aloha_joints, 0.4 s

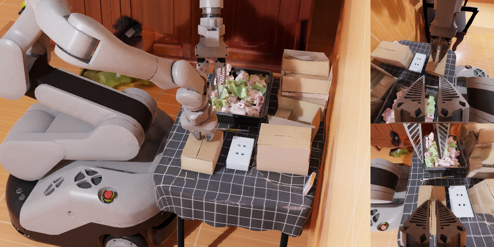R joints 63 -58 -143 -111 51 -15 36, 434 -126 78, 0 47 -88, 100 1 0, 19. L joints -67 49 132 -125 -88 31 -6, 430 -7 154, 14 -51 -85, -96 -26 0, 42. Base. Camera 736 -1509 1262, -20 76 -63, 97 25 0
[-1.175, 0.852, 2.299, -2.187, -1.533, 0.545, -0.101, 0.35, 1.105, -1.016, -2.488, -1.939, 0.898, -0.267, 0.623, 0.16, 0.000, 0.000, 0.000]

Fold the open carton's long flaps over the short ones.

[-1.175, 0.852, 2.299, -2.187, -1.533, 0.545, -0.101, 0.37, 1.093, -1.024, -2.490, -1.942, 0.886, -0.261, 0.610, 0.13, 0.000, 0.000, 0.000]
